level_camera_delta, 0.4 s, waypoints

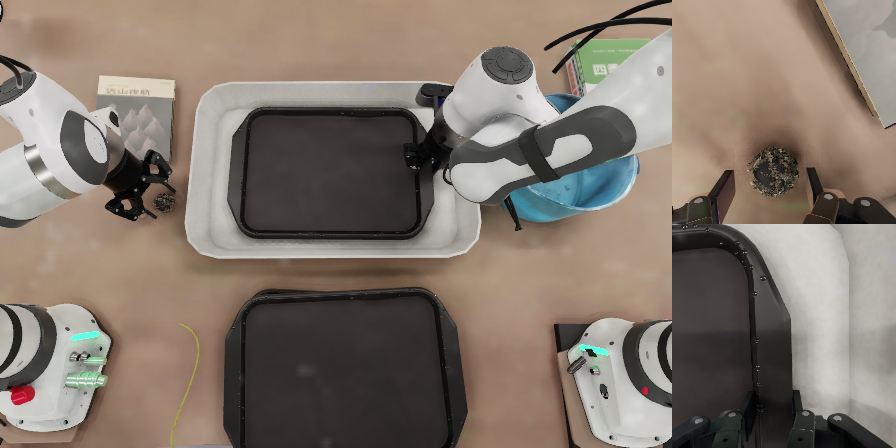R 188 835 369, -11 99 1, 99 11 -1, 34. L -367 836 295, 20 97 -12, 50 0 86, 62. Camera 860, 0 96 28, 100 0 0

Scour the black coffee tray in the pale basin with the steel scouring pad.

R503502495499499499466 L498499498500500500501
